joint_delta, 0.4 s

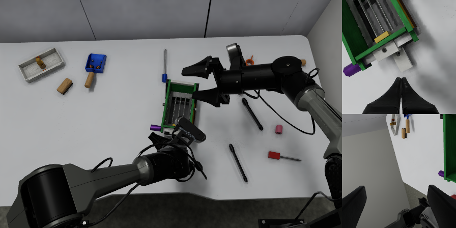R joints 9 100 -70 75 62 -10, 355 -50 250, 18 91 -37, -25 -33 -91, 81. L joints -62 109 -67 32 50 -42, 238 5 77, 39 2 -92, -59 -77 -26, 0. Camera 9 2 853, 40 0 -92, -1 -100 -1

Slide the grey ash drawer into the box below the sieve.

R500500500500500500501 L457476547601512582500
